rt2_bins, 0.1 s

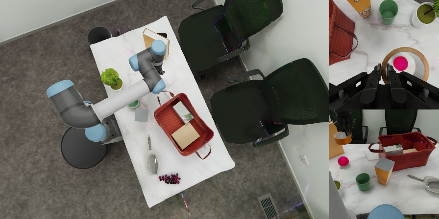R 488 178 243, -17 -8 -98, -42 91 0, 12. Camera 383 -184 1508, 5 10 -99, 90 -43 0

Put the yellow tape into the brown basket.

0 129 104 127 128 128 125 254
